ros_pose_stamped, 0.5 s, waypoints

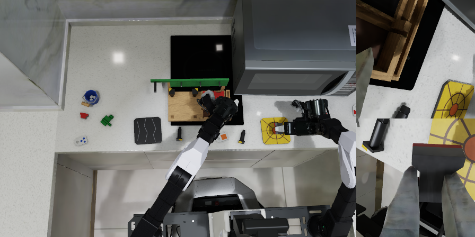R 378 -190 74, 18 58 -79, 12 -81 -57, 21. L 469 13 90, 57 -41 -71, 30 -70 64, 88. Camera 59 219 1336, 28 -1 -96, -3 -100 0
right_pose: {position: {x: 0.3777, y: -0.1896, z: 0.0739}, orientation: {x: -0.946, y: -0.028, z: -0.104, w: 0.306}}
right_gripper: {position: 0.0214}
left_pose: {position: {x: 0.4689, y: 0.0125, z: 0.0900}, orientation: {x: 0.892, y: 0.247, z: 0.239, w: 0.294}}
left_gripper: {position: 0.0882}

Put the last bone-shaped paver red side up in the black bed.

right_pose: {position: {x: 0.3828, y: -0.0837, z: 0.1119}, orientation: {x: -0.825, y: 0.019, z: -0.025, w: 0.565}}
right_gripper: {position: 0.0000}
left_pose: {position: {x: 0.4183, y: -0.0060, z: 0.1200}, orientation: {x: 0.774, y: 0.476, z: -0.095, w: 0.406}}
left_gripper: {position: 0.0887}
